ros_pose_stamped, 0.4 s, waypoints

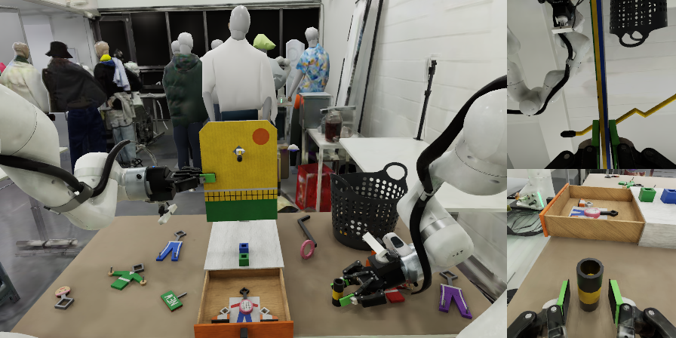R 339 -220 30, -15 93 -35, 99 16 0, 50. L 472 115 310, 3 -100 4, 100 3 0, 9. Camera -309 -14 611, 94 1 -34, 1 -100 -2
right_pose: {position: {x: 0.3389, y: -0.2197, z: 0.0304}, orientation: {x: -0.531, y: -0.625, z: -0.370, w: 0.436}}
right_gripper: {position: 0.0495}
left_pose: {position: {x: 0.4720, y: 0.1154, z: 0.3098}, orientation: {x: 0.483, y: 0.499, z: -0.500, w: 0.517}}
left_gripper: {position: 0.0089}

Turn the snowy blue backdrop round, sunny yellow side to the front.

right_pose: {position: {x: 0.3392, y: -0.2197, z: 0.0308}, orientation: {x: -0.531, y: -0.625, z: -0.371, w: 0.436}}
right_gripper: {position: 0.0493}
left_pose: {position: {x: 0.6158, y: 0.1201, z: 0.2298}, orientation: {x: 0.482, y: 0.498, z: -0.501, w: 0.518}}
left_gripper: {position: 0.0000}
